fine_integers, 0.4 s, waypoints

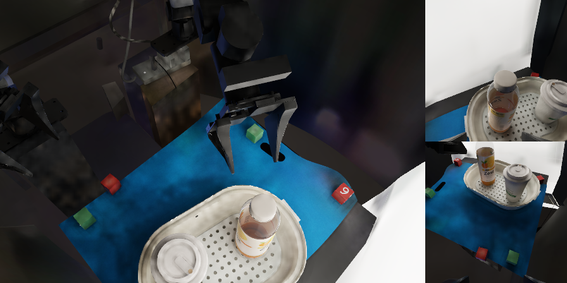R 235 -252 172, 71 36 -60, 44 -90 -2, 74. L 496 3 178, 82 -40 -42, -43 -90 1, 74. Camera 653 -232 670, -40 36 -84, 68 74 0
23502,-25192,17158,-25644,-5803,-12688,7366,49594,333,17822,23953,-5349,15266,7357

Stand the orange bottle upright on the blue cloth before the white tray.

23502,-25192,17158,-25644,-5803,-12688,7366,50072,-1240,16152,23865,-5909,14943,7357
